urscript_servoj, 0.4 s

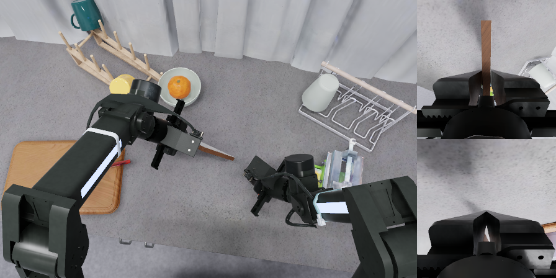R joints 9 114 34 23 -29 -34, 326 -121 68, 38 56 -74, -79 61 5, 0. L joints -14 119 90 -42 29 102, 415 48 165, 7 -54 -84, 83 -43 35, 11. Camera 141 -2 886, 36 -1 -93, -4 -100 -1
servoj([0.1522, 1.9831, 0.5901, 0.4101, -0.5118, -0.5970]) # right
rq_move(255) # right
servoj([-0.2373, 2.0794, 1.5649, -0.7407, 0.5141, 1.7837]) # left
rq_move(224) # left

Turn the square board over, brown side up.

servoj([0.1392, 1.9480, 0.5868, 0.4467, -0.5135, -0.6049]) # right
servoj([-0.1862, 2.0753, 1.4904, -0.6233, 0.7006, 0.8917]) # left
rq_move(255) # left
